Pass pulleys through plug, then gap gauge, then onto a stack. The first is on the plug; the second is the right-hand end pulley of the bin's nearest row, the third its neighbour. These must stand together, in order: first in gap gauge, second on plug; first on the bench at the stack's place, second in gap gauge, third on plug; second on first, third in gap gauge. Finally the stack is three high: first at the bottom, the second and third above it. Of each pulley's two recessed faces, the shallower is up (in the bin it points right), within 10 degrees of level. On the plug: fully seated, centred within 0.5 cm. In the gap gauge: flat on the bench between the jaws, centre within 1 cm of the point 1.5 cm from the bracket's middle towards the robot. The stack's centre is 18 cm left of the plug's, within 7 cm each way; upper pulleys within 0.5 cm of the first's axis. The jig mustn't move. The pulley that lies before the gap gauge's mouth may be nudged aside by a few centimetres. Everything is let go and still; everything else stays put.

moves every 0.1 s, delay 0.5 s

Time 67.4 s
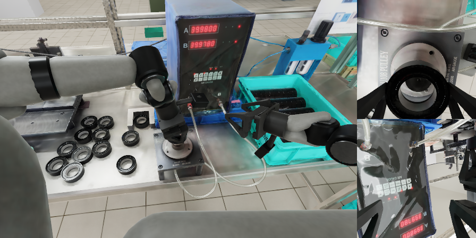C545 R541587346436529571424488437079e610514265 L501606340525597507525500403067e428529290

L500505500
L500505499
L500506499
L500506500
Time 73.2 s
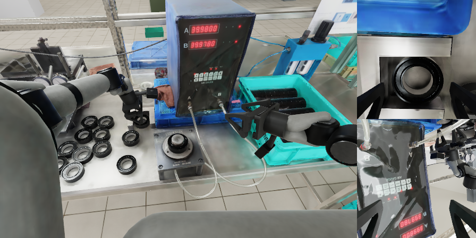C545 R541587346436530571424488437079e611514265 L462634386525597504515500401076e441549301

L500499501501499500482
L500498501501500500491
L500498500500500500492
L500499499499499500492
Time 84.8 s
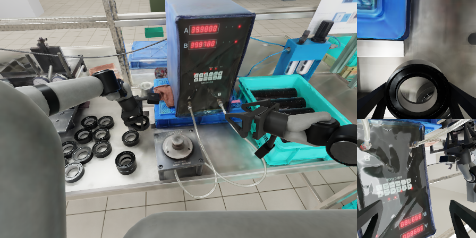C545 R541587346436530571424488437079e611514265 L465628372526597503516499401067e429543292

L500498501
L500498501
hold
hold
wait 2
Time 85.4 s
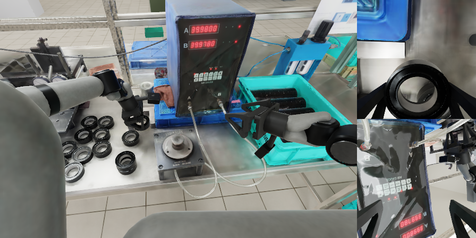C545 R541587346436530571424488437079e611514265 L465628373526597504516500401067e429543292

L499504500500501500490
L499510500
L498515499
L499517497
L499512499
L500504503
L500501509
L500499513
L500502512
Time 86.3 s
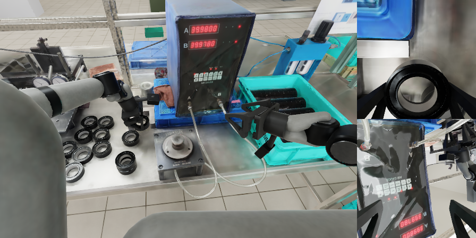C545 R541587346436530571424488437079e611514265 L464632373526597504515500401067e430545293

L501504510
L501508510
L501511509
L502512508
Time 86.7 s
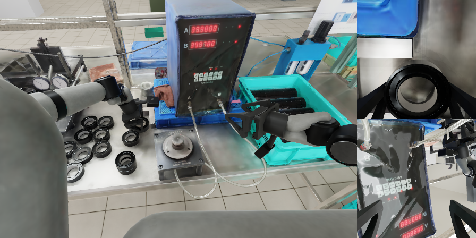C545 R541587346436530571424488437079e611514265 L463633378525597505515501401067e432547295

L502512506
L503508504
L502505502
L503503500
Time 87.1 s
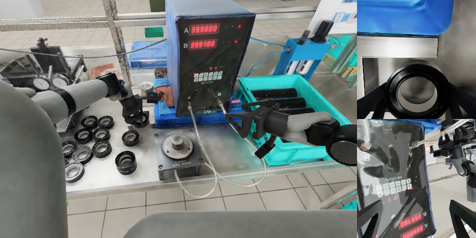C545 R541587346436530571424488437079e611514265 L462635384525597506515502401067e437550298

L502501499
L501501497498501500514
L501501497498500500510
L501501498499500500508
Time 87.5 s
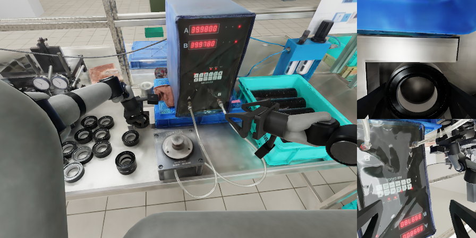C545 R541587346436530571424488437079e611514265 L462639385526597505515501401067e440552300

hold
L500494499
L500488499
L499478500
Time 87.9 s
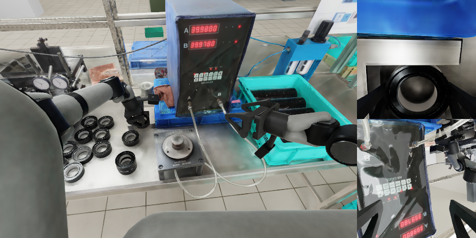C545 R541587346436530571424488437079e611514265 L462639385526597504515501401075e441552301

L499472501
L495475501
L495481500
L497489498
L498493498
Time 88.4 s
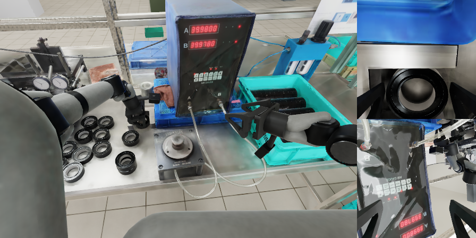C545 R541587346436530571424488437079e611514265 L464635386526596504514500401075e441551301

L498496498
L499497499
L499498498
L499499498
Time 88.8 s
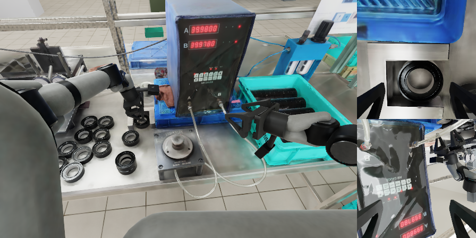C545 R541587346436530571424488437079e611514265 L463628387526597505514501401075e439547300

L499499498
L499499498
L499499499
hold
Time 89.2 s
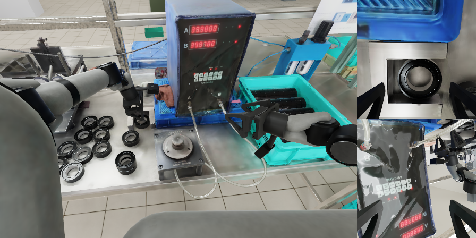C545 R541587346436530571424488437079e611514265 L463627386526597505514501401075e438546300

hold
hold
L500508500
L500518500
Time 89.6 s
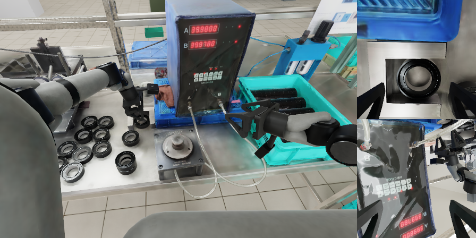C545 R541587346436530571424488437079e611514265 L463627386526597504514501401075e438547300

L499523500
L501526500
L503520501
L503516502
L502511502
L502508501
L501503502501500501482
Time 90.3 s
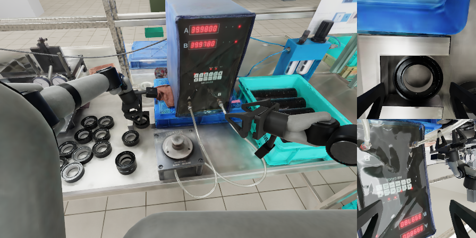C545 R541587346436530571424488437079e611514265 L462634385525597503515499401075e440549300

L500500502501500501482
L500500502501500500490
L501500502501500500492
L500500502501500500492
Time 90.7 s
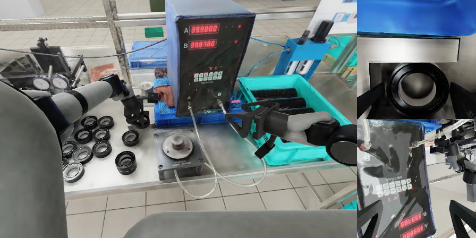C545 R541587346436530571424488437079e611514265 L462638385526597503515499401075e442552301

L500500502501500500492
L500495501
L500490500
L498479500
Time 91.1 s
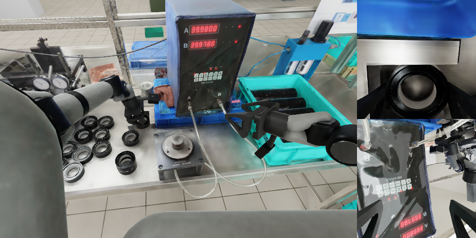C545 R541587346436530571424488437079e611514265 L462638385525597503515499401067e442552301

L500470500
L498464491500499500490
L497465479
L494472461500498500490
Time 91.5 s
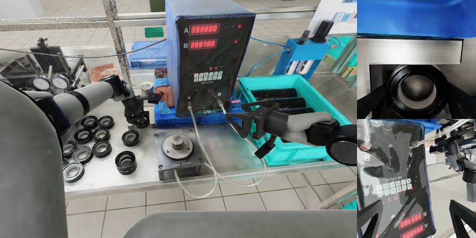C545 R541587346436530571424488437079e611514265 L462638385525597503515500401067e440551300

L488476451500496500490
L484476446500495501490
L484475448501495501490
L488474448501496501490
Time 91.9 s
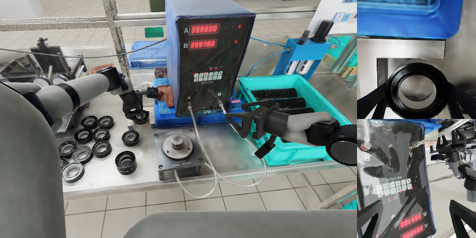C545 R541587346436530571424488437079e611514265 L464627381526597503515499401067e434545296

L489475448500496501490
L489476449500496500490e484470456
L489477449500496500490e487470455
L491492466500496501490
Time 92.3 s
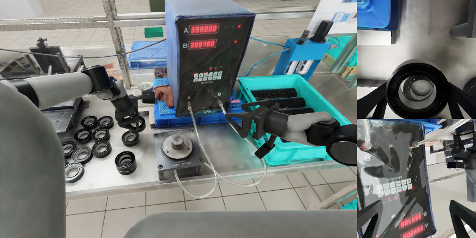C545 R541587346436530571424488437079e611514265 L461619358526597505519500402067e421532281

L493506481499497501490
L498511493
L499512496
L501509497
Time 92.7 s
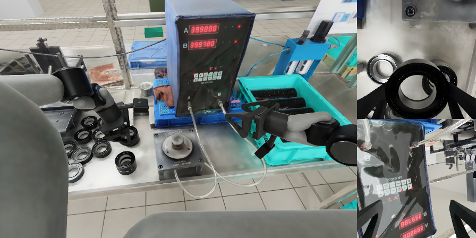C545 R541587346436530571424488437079e610514265 L459611341526596506522501402067e415523269

L500507498
L501502499
hold
hold
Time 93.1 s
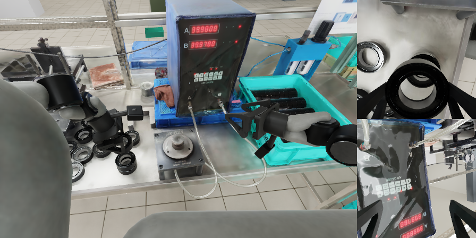C545 R541587346436530571424488437079e611514265 L456614336524597507525500403067e414520264

hold
L500505499
L500511499
L500517498
